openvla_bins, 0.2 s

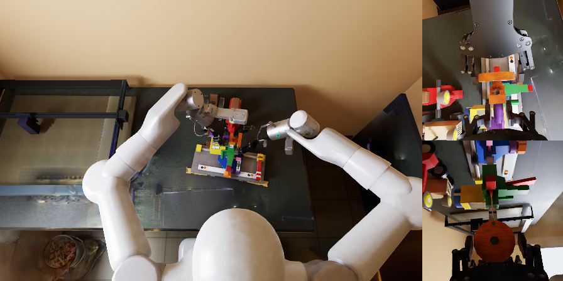R 113 -1 1038, -69 20 70, -16 90 -41, 67. L 56 -16 1030, 51 41 76, -16 91 -38, 22. Camera 1191, 0 -42 -91

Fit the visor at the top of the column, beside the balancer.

127 129 128 128 128 128 255 129 128 128 128 128 128 106
